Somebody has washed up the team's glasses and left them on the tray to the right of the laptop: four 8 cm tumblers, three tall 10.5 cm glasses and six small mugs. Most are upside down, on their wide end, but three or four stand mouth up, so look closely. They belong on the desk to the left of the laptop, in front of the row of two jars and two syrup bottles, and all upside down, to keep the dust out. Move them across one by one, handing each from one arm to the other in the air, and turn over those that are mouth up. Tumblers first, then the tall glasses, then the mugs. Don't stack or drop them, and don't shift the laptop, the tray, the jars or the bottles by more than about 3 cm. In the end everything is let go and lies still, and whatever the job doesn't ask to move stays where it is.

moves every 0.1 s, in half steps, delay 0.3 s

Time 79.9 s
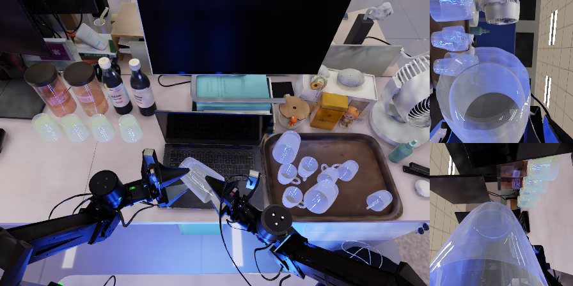C559 R499666318424503565501600497074 L490667323596500528499400503085

L512502505497500500460
L503500503498500499460
L499502502500500500460
L500500500500500500460
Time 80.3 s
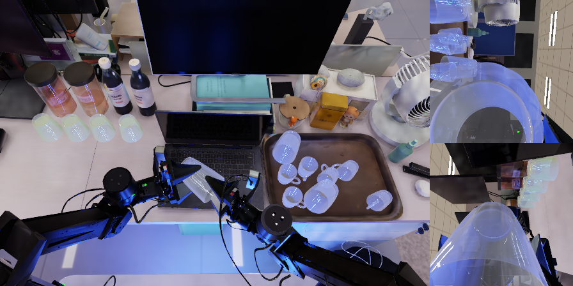C559 R499666318424503565501600497074 L496667325596500528499400503078

L498500499499500502460
L498502499499500502460
R500500500500500500514
R500500500500500500514
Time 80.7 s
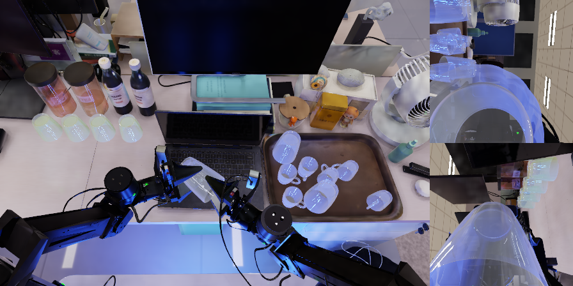C559 R499666318424503565501600497074 L496667325596500528499400503067

R501500498500500500512
R501504498 L500496500
R508506494 L487494497
R515506489 L474496491
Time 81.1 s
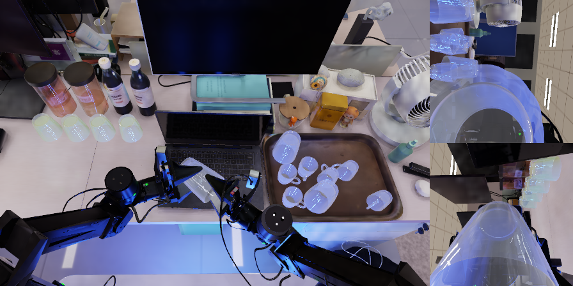C559 R499666318424501565500600498086 L496668325596501529500400505067

R523508482 L457500493
R527510481 L447502495503496503490
R533510483494502495500 L435504503506492508490
R533516486492502491500 L432506506510492513490
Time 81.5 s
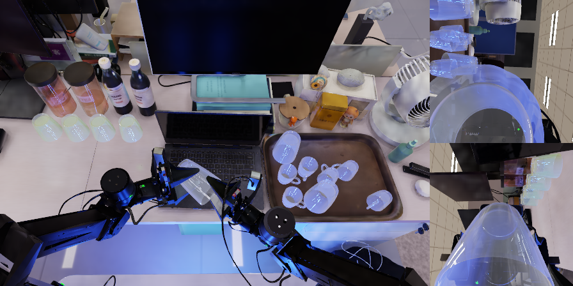C559 R500665316423501564500600499088 L494667323596501527499400505067

R539534488484502484500 L433504512512492517490
R542542490480500481500 L435510516512492520490
R544544497475500477500 L435514519512490523490
R543546499472500474500 L437512523514490524490
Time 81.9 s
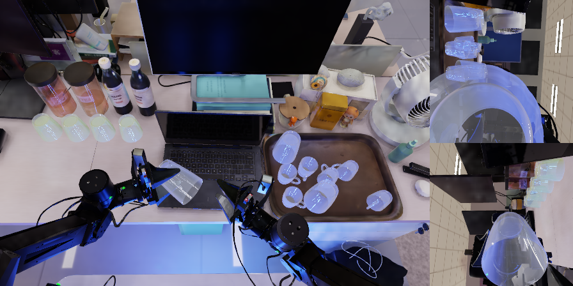C559 R506662313424500565500600500088 L481669324594506534505400503067

R543542502473502473500 L437508526514490524490
R543542502471502473500 L439508527515490526490
R543540502471502473500 L439508527514490527490
R543538499472500474500 L439508527514490527490
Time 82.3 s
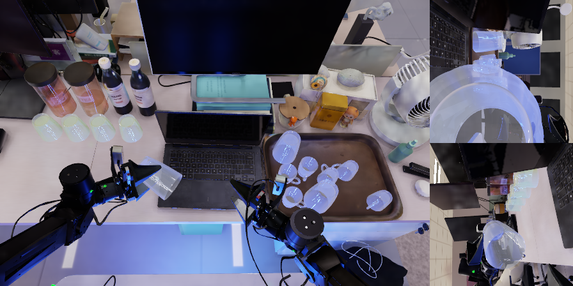C559 R515665314427515567510599489088 L467672329589518543520402499067

R541536498472500474500 L436508530513488529490
R539534496471500476500 L436508530513488529490
R542534496472500477500 L436504530514488530490
R544534495471500479500 L436504530514490530490
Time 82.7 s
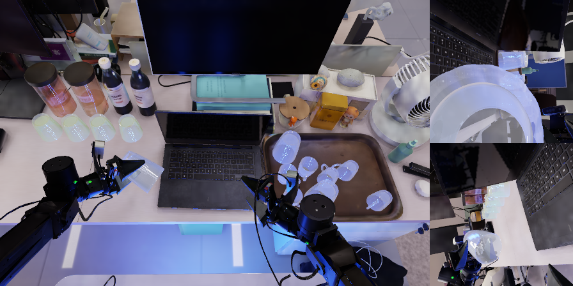C559 R523668316432534566524594476088 L455675335580529552536407496067

R542530493471500479500 L435502532511490530490
R542528493471500479500 L436504533511490530490
R543528492471500479500 L436506530510490532490
R545528490471500479500 L435504532510492532490
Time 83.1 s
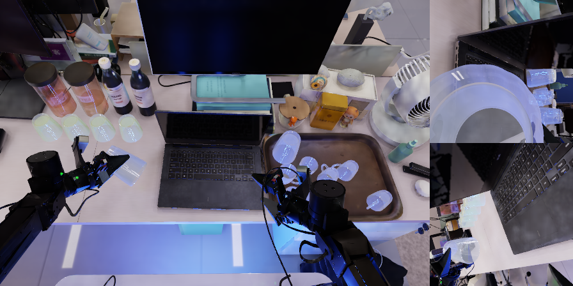C559 R532670318440550562535586464088 L442677340568540561554416495067

R543526489471500479500 L433502533510492529490
R546526489471500479500 L433502533510490529490
R547526490470500480500 L435502532508490530490
R549526488470502480500 L433500533510492532490
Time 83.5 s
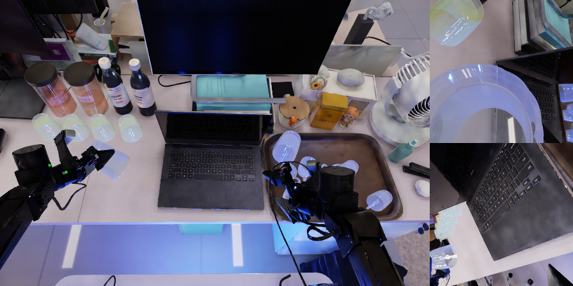C559 R540672319448565555545576453088 L429679346554550568570428497067

R547524487470502480500 L432498532510492532490
R550522487470500480500 L432500532508492530490
R550522487470500480500 L431498533508492530490
R550522484470500480500 L431498533510490532490
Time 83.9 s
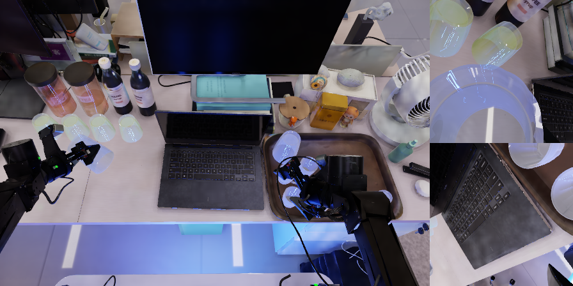C559 R549674321458578547553562443088 L416681351538556573582443500067

R548520483468500482500 L429498535510490532490
R548518483468500482500 L430496538510492532490
R545518483470502483500 L428496539512492533490
R545518483470502483500 L430496538512490533490
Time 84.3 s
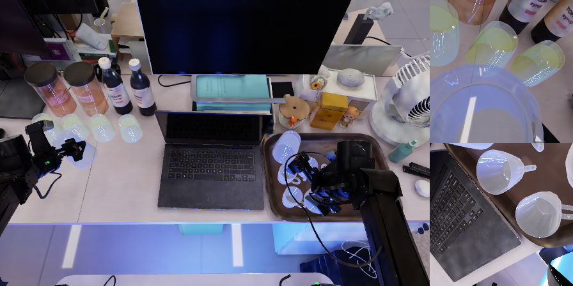C559 R559675322470588536560547435088 L403683356522561576592460505067

R541516482472500484500 L430500538512490533490
R538514479473500488500 L428502539512490533490
R531512479476500491500 L437510538510492529490
R526510478476500491500 L445514535510494526490
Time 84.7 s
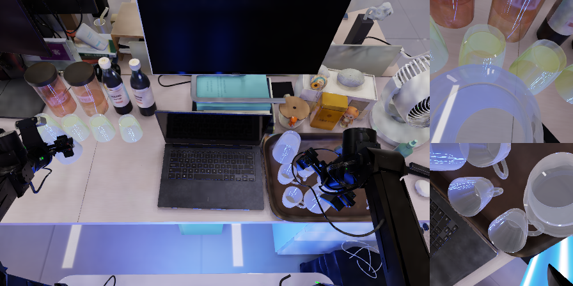C559 R568677323481595525563531429088 L391686361506561579597478510067

R522510479478500492500 L459522531509496520490
R521510478480502493500 L467526527510496516490
R518510478481502495500 L482526519509498510490
R515508479481502495500 L490524512508500506490
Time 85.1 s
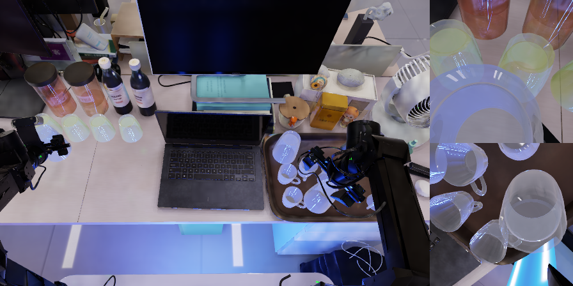C559 R574678324488598516565520427088 L380692366492560580599494515067

R512508479483500496500 L494512511507500504490
R511508478483500496500 L495506509507500504490
R509506479484500497500 L496498507506500502520
R508506478484502497500 L498496506504500501520
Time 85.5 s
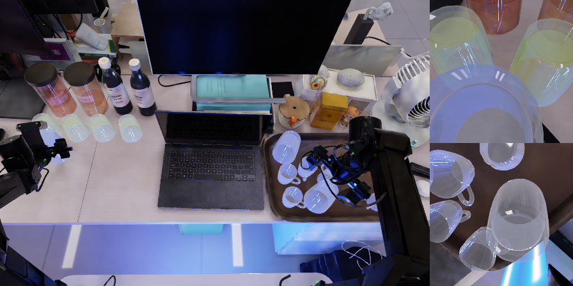C559 R578678324493599511566513426088 L378699368488558580599498516067

R508506478486502498500 L498496506503500503517
R506508477486502498500
R507506480484500497500 L502492488
R507506480483500499500 L504486477
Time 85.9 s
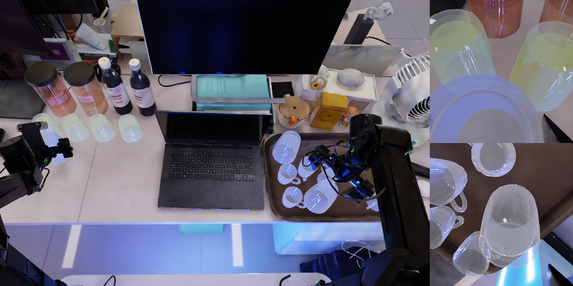C559 R580679324496600508566509425088 L377699369487556582599499516084

R505506478484500500500 L504476467
R504506477486502498500 L504478467
R502506478487502500500 L506482471
R501506477487502500500 L505492478
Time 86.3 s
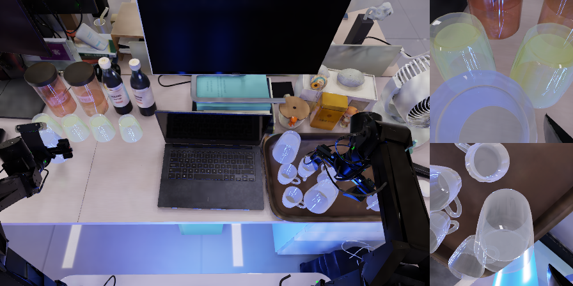C559 R582679325498600505566505425088 L378697367487555582599500516086

R499506476487502500500 L505494481
R501504477487502500500 L504494483
R499504479486502501500 L506492484
R499506479487502503500 L504494485
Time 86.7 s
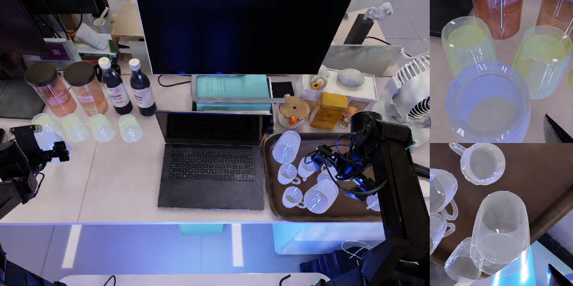C559 R583679324499600504566503425088 L378693362486555583599500516086

R501506477489502501500 L504496485
R499504476489500501500 L504494485
R498504477489500501500 L505496488
R498506477489500501500 L504500493
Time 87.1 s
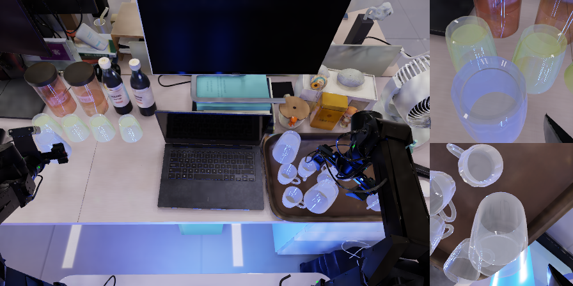C559 R584679325500600503566502425088 L378691360486555583599500516086

R498504477489502501500 L502504494
R498504477489502501500 L501504496
R497504482490502502500 L503504497
R498504490494500501500
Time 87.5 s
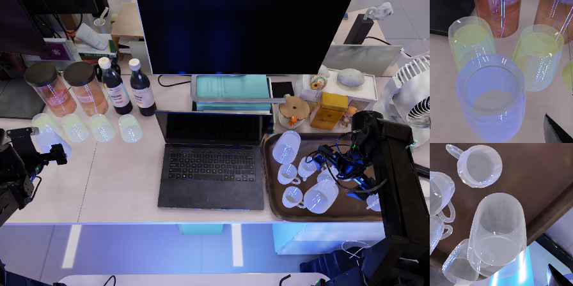C559 R584679324500600502566502425088 L379690358486555583599500516086

R498502496
hold
hold
hold
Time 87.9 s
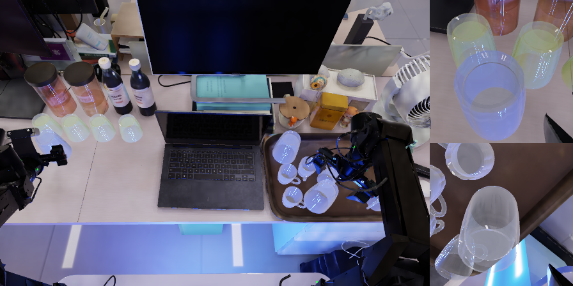C559 R584679322500600499566499425088 L379690358487555582599499516086

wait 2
R498516499 L511498496501502498500
R496530499 L522496489501506498500
R497540503 L536494485503510500500
R499540507 L544494485504512501500
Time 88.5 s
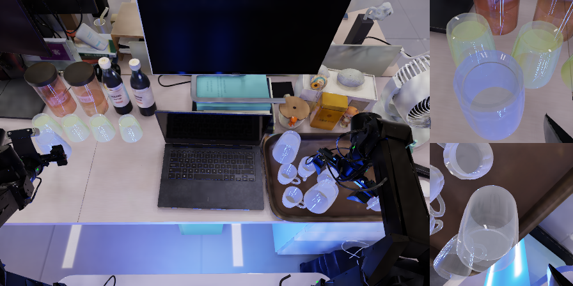C559 R584680322500600498566498425088 L379690358487555582599499516086

R499536507 L550494484506514499500
R499532507 L552490484507516501500
R499522507 L554488485509516502500
R502516507 L554488485509516502500
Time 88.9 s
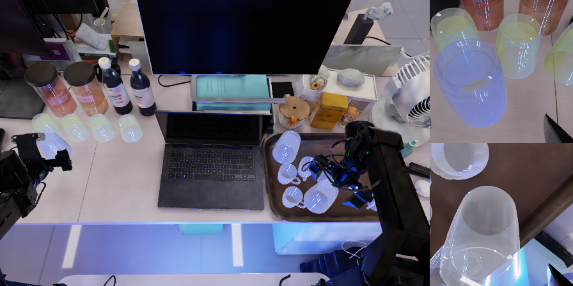C559 R583688321499600496566497425088 L386690354492555583599499510086

R501508506503502500460 L554490482507516501500
R501504506502502501460 L555490484507516501500
R499502504500500500460 L555492484507516501500
R500500503500500500460 L554492485507516501500
